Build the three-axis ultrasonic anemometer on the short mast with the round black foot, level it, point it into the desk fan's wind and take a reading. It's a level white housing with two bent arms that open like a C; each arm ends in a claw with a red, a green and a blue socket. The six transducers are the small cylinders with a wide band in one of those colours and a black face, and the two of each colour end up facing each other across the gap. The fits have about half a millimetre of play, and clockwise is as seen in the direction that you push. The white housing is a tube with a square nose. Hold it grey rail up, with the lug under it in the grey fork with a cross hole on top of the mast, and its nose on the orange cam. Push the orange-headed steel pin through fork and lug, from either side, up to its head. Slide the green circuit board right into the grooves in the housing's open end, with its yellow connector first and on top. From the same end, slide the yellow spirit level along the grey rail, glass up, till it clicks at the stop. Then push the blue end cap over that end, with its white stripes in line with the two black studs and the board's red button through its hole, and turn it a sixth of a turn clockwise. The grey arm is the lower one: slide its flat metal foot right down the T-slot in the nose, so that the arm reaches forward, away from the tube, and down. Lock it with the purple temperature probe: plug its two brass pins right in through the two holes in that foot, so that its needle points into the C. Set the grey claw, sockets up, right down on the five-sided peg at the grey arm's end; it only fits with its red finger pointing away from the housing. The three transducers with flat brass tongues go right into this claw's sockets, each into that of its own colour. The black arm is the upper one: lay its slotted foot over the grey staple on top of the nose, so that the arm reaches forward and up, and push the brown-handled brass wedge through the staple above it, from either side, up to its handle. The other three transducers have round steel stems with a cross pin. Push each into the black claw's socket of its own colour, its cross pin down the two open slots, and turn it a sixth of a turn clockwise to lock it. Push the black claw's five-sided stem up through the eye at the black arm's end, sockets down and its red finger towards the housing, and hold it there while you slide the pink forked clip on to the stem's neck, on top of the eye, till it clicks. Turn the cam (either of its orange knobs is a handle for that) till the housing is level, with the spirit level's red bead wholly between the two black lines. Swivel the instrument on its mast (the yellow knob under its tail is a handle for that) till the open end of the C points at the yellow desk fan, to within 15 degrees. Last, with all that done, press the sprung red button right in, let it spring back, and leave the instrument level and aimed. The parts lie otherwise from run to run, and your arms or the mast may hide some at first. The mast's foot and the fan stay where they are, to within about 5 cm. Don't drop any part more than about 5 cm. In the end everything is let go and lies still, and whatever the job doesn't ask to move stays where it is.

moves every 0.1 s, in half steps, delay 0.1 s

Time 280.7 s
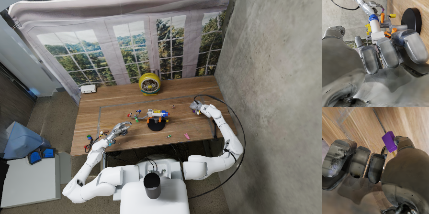C557 R571823449523597511540501409019e607751334 L440791399595470494522551583026e374769283

R460460464487498521490e502500494 L564474504520516495500
R458460463485498521490e500506494 L568476502520518497500
R456460465487498523490 L566476502520518497500
R456462467487498523490 L566476500518518497500
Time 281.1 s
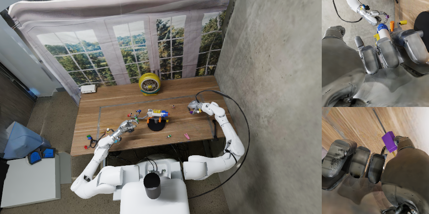C557 R563814442507600501541498409019e607750332 L453787399593469478533539586026e379777290

R460464464487498521490 L570474498518520499500
R460464464487496521490 L570474496518520499500
R460466464487496521490e496512496 L570474498518520499500e537528548
R460468464487496521490e494518496 L570476496518520501500e539526548
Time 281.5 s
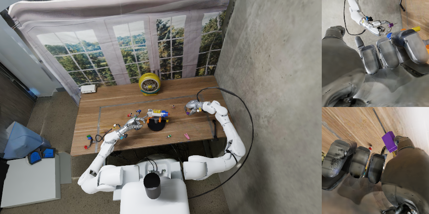C557 R554806435491599492544496410019e608749332 L466783398589473462545529585026e385782299

R456466465489496523490 L572472496518518501500
R473482478493496514490 L544480499512510501500
R473484476491496513490 L546482497510512501500
R462476468489494519490 L559484492514516505500
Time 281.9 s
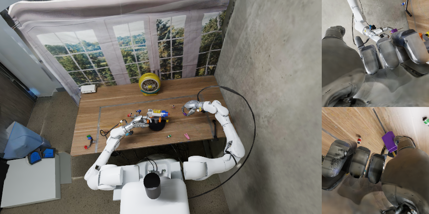C557 R547800429478596484547496412019e608751331 L478779397584478451553521582026e391786307

R456470463489494523490 L573476490518520505500
R473486476493496514490e494520498 L546480495512512503500
R470486472491494513490e492524498 L518488501504504500500
R454474465489492523490
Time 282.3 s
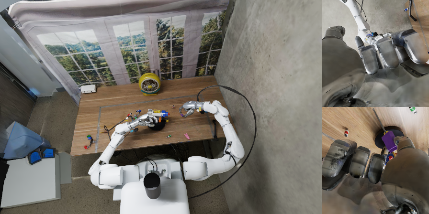C557 R540795424467592477550496414019e607752331 L488776395579485441561516578026e395786314

R454470465489492523490
R456474463491492523490
R450472459490492525490
R452478459491492523490
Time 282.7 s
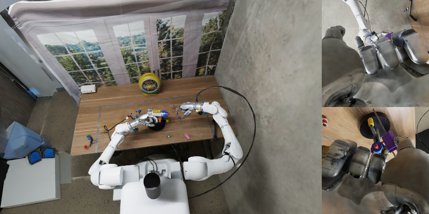C557 R531788417454583469555500417019e606755330 L488776395579485441561516578026e395786314

R452478459491490523490
R451476457490490525490
R452478459491490523490
R451482457491490523490
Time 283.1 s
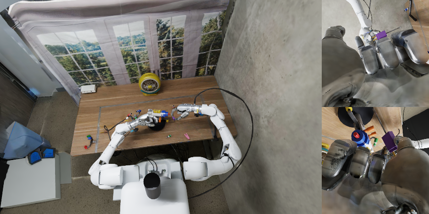C557 R522782410442572462560505420019e605759329 L488776395579485441561516578026e395786314

R447480455490488525490
R449486455493490524490
R447486455493490524490
R447484455492488526490
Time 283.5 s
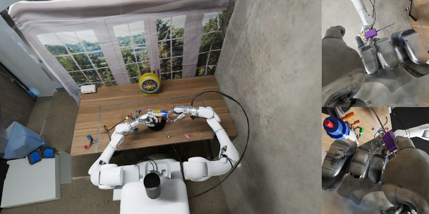C557 R513776402434560455563512423019e603763328 L488776395579485441561516578026e395786314

R451486457493488524490
R468496472495494516490
R474500474497494512490
R473498476497494512490
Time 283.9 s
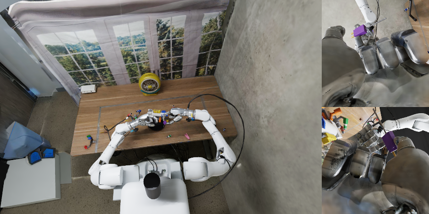C557 R506773396429550450565519427019e600768327 L488776395579485441561516578026e395786314

R471496476495494512490
R475498478495496510490
R479500481497496510490
R483500483498496508490
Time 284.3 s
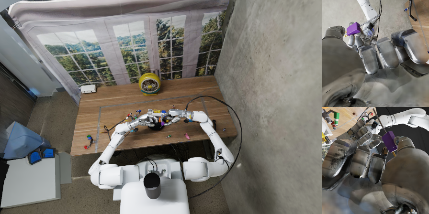C557 R502771393427544448565523428019e598771327 L488776395579485441561516578026e395786314

R483502485498496506490
R485502485498496506490
R483500485498496508490
R487502487496498506490
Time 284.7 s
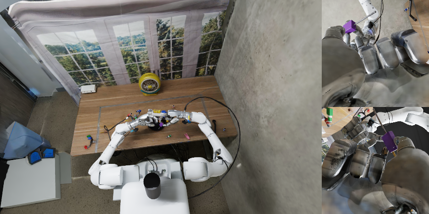C557 R499770391426541446566526429019e596773327 L488776395579485441561516578026e395786314

R493504492
R494506494
R496506496
R496506496
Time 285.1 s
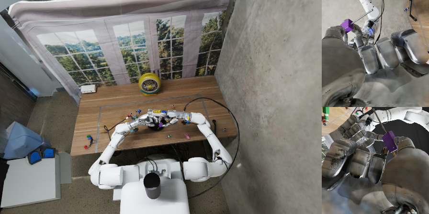C557 R499770391426539446566527429019e596774326 L488776395579485441561516578026e395786314

R496506496
R496504496
R498502498
hold
hold
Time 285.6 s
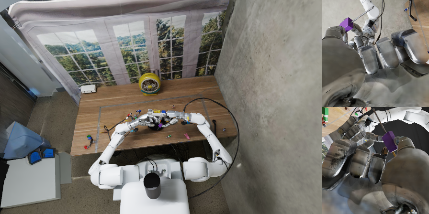C557 R498770390426539445566526429019e596774326 L488776395579485441561516578026e395786314

hold
L515498491500502498500
L527494484498502496500
L529494480
L521498485
L515498487
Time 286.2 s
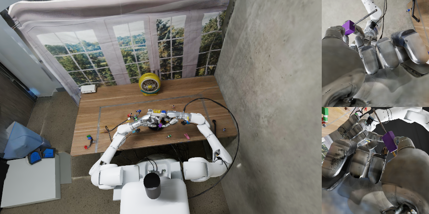C557 R498770390426538445566526429019e596774326 L492775393579483441561515577026e396787314

L515498489
L515498487
L513500489
L509500491
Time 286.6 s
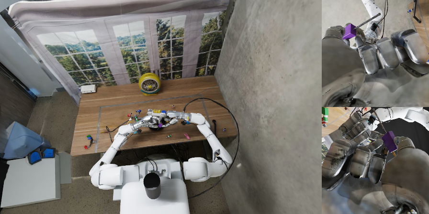C557 R498770390426538445566526429019e596774326 L495774391579483441561515577026e396788312

L509500491
L513500491
L508500493
L504502496500502498473
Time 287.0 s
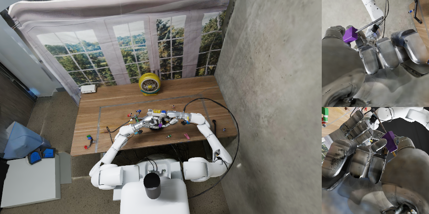C557 R498770390426538445566526429019e596774326 L497774390579483441561515577026e396788312

L500502498500502498473
L500502498500500500491
L500500498500500500491
L500500498500500500491
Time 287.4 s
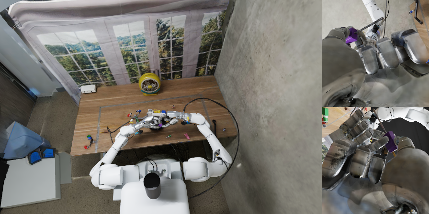C557 R498770390426538445566526429019e596774326 L497774390578483440562515577011e397788312

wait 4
R500500500500500500517
R500500500500500500517
R500500500500500500514
hold
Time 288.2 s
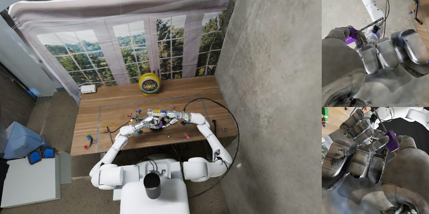C557 R498770390426538445566526429030e596774326 L497774389578483440562515577011e397788311

hold
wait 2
R510496507
R517490513
R521488517
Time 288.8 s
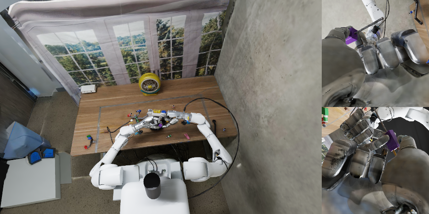C557 R499770391426538445566526429031e596774326 L497774389578483440562515577011e397788311

R521490515
R519492513
R515492511
R513492511
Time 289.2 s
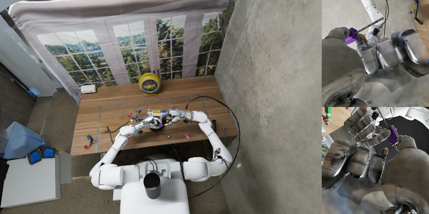C557 R503768393426538445566526429031e596773328 L497774389578483440562515577011e397788311

R513492511
R513494511
R511494509
R508496504
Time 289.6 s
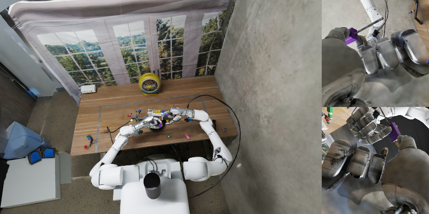C557 R505767395426538445566526429031e596772329 L497774389578483440562515577011e397788311

R504498502
hold
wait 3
L473502514506496508491
L446504529511494517491
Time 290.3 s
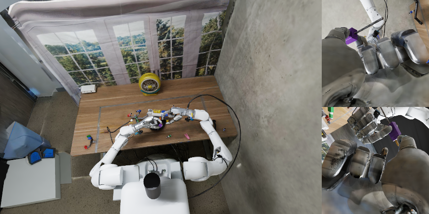C557 R505767395426538445566526429031e596772330 L496774389579484441562515577011e396788312

L436502534513492521491
L436504536515490521491
L434508536515490523491
L440506534513492519491
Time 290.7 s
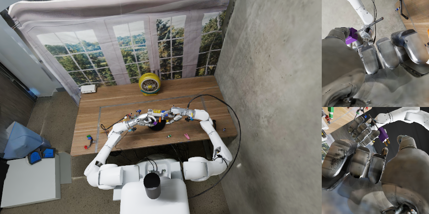C557 R505767395426538445566526429031e596772330 L485775396583499444555516582011e389783313

L442508537513492521491
L440512538515490523491
L446508535513492519491
L446510537515492521491
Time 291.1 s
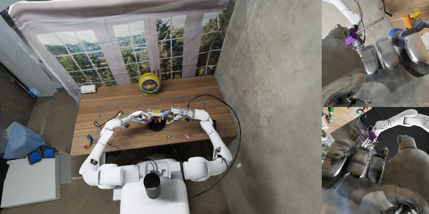C557 R505767395426538445566526429031e596772330 L474777402585517450548516586011e384777314

L444518539517490525491
L452512535513492519491e490486505
L456514537513492519491e494490508
L453522541515490523491
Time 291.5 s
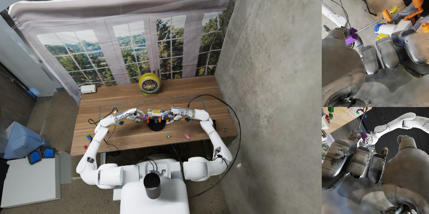C557 R505767395426538445566526429031e596772330 L465781409584534457541514590011e380773316

L462512534511492517491
L464516536513490519491
L463528544519490525491
L472516532511492517491
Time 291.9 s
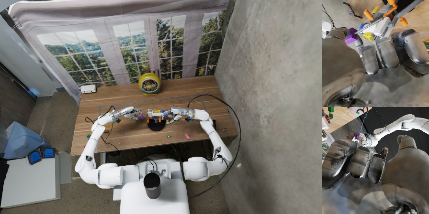C557 R505767395426538445566526429031e596772330 L458786416580550466533511594011e379771318

L478516535511492517491
L477532543517490523491
L479538549520488527491
L487542549518488529491
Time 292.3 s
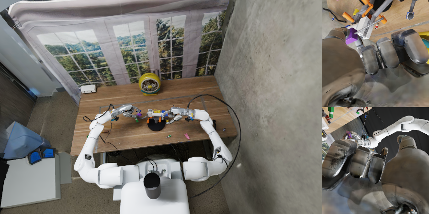C557 R505767395426538445566526429031e596772330 L452792424573565478525505597011e378769319

L499546548518488529491
L509544545518490527491
L513526525509496515491
L519522519507496510491
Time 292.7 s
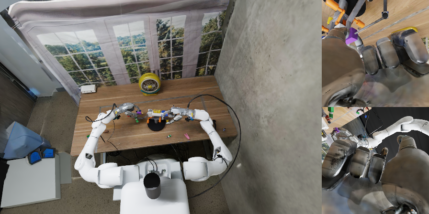C557 R505767395426538445566526429031e596772330 L451801434559580492517497598011e379769321

L517526525509494515491
L521526519509494513491
L519520515507496510491
L511514509504498506491
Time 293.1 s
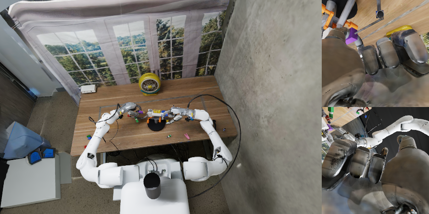C557 R505767395426538445566526429031e596772330 L454806438551586500514492599011e380771322

L516508501
L516500499
L520498497
L518498497
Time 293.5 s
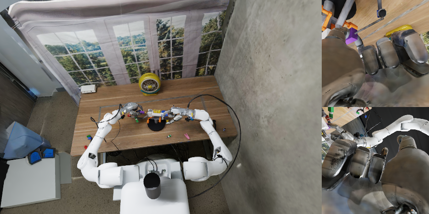C557 R505767395426538445566526429031e596772330 L457807439550587501513491599011e381772322

L518500497
L516500497
L512502497
L506502496
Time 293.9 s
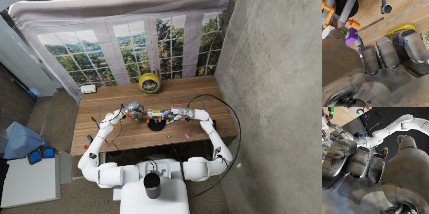C557 R505767395426538445566526429031e596772330 L460806439550587501513491599011e382772322

hold
hold
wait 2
L502500498496500502491
L504496498494500502491
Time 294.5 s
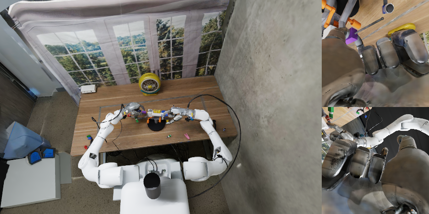C557 R505767395426538445566526429031e596772330 L460807438550587501513492599011e382773322

L508490500
L508492502
L508496500
L506498500
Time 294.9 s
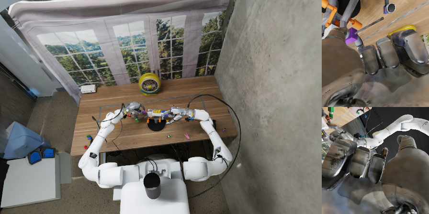C557 R505767395426538445566526429031e596772330 L461806438549587499513494599011e383772323

L506498500
L504498500
L504498498
L504498500
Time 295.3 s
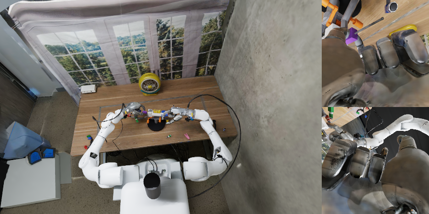C557 R505767395426538445566526429031e596772330 L462806438549587499514494599011e383773323

L506498500
L506500498
L506498498
L506498498
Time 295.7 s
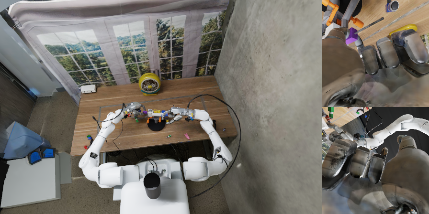C557 R505767395426538445566526429031e596772330 L462806438549587499513494599011e383773323

L510500499
L514500499
L514500497
L510500497
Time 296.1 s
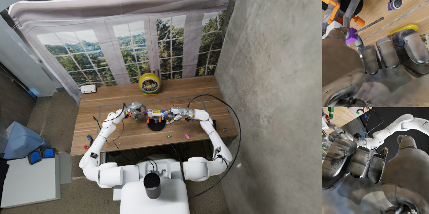C557 R505767395426538445566526429031e596772330 L464805438549587499513493599011e384773324

L504500498
L504500498
L506500498
L506500498
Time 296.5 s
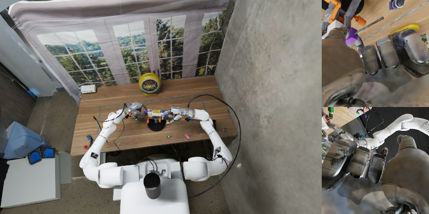C557 R505767395426538445566526429031e596772330 L465805438549587499513493599011e384773324

L506500498
L506500498
L506500498
L506500498
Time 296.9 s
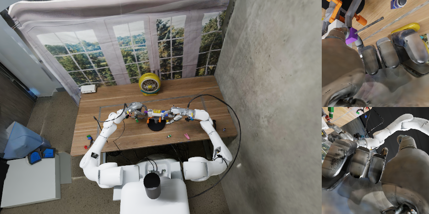C557 R505767395426538445566526429031e596772330 L466805438549587499513493599011e384774324

L506500498
L506500498
L506500498
L504500498
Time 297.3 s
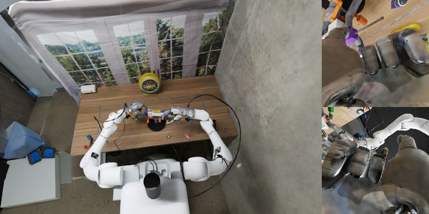C557 R505767395426538445566526429031e596772330 L466805438549587499513494599011e384774324

L504500498
L504500498
L504500498
L504500498
L504500498
L504500498
L504500498
L504500498500502500514
L504500498500502500511
L504500498500500500509
hold
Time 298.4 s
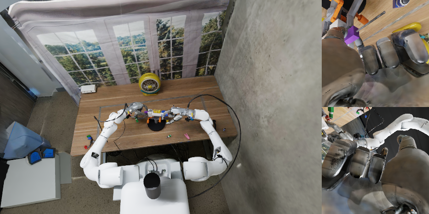C557 R505767395426538445566526429031e596772330 L467805438549587499514494599017e384774324

hold
hold
R524516501504506496493 L492492502
R550532505506510492493 L488484501
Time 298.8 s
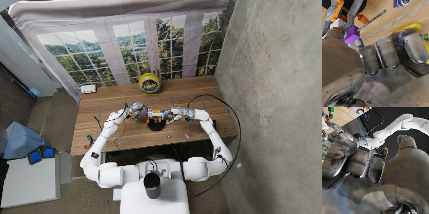C557 R506767395426539446566526429030e597771329 L467805438549587499514494599017e384774324

R566544508507514488500 L486480501
R544532505502510492500 L492484502
R544530505504510494500 L490480501
R554536505506512492500 L486472501
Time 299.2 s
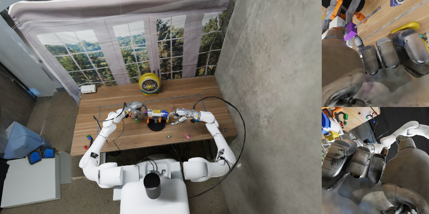C557 R516773396425545453562526426026e600769325 L465802437549587499514494599017e383773324

R566544510507516490500 L480466503
R546530507504512494500 L486476503
R544530505504512494500 L479476487508508504500
R554536507506516492500 L470472468514516507500
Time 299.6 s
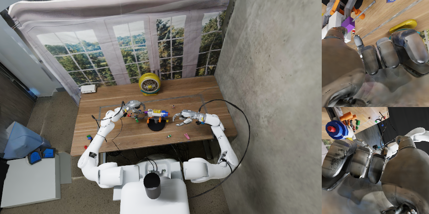C557 R526779398423551461557527422026e602768321 L462798437549587499515493599017e381771323

R566542510507518490500 L458468459518516507500
R546530505502512494500 L470482474512510505500
R544528507504514494500 L480492471510512507500
R554536507506518494500 L484490465514516507500
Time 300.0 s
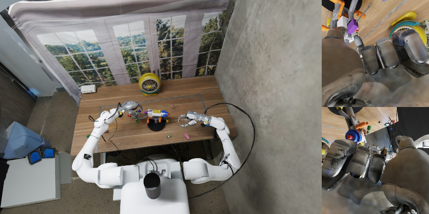C557 R536786399423556471551527418026e604767317 L457793431545589502525485596017e376766319

R566542510506520492500 L480488461516516507500
R544530507504514496500 L486494473510510505500
R544526507504516496500 L494502472510512505500
R554534509506520496500 L500504464516516507500
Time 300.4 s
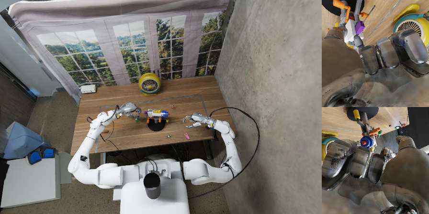C557 R545792401423561482543529414026e604768313 L454791424542590506535478591017e373763315

R565540512508524494500e484530469 L499506458515516509500
R544528507504516498500e483528479 L500504472510510505500
R544522509504520500500 L508510470512512505500
R553530513506524498500 L516516463516518507500
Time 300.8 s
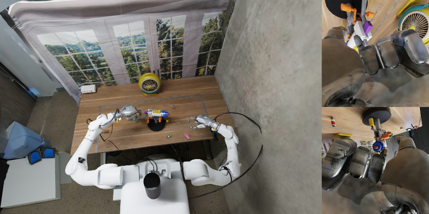C557 R555798403423564495533532411026e602772308 L455792418539591511545471585017e371762312

R559536514506526498500 L521520455516520507500
R561536516506530498500 L529524454518520507500
R563534516504534500500 L537530450519522509500
R551526511502528502500 L537526456514518507500
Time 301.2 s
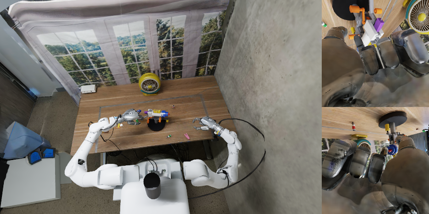C557 R566805406426566511517535408026e599777303 L459797410535592518557464574018e371763309

R543524511502526502500 L541526458514518505500e513524491
R543524515502526500500 L549532459516518505500
R545524513500528502500 L555532455516520505500
R539520512498528502500 L557530457514520505500
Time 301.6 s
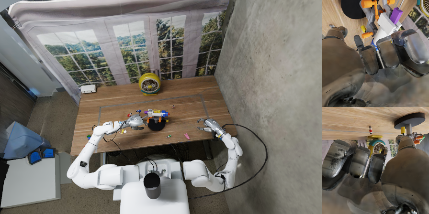C557 R575811409429566525500535406026e594782297 L466803403532592524568460561018e373767308

R535520510498526502500 L561532458514518505500
R534520508498526504500 L563532458514518505500
R524512505498518502500 L546520469510512501500
R526516508494524502500 L521506483504506498500
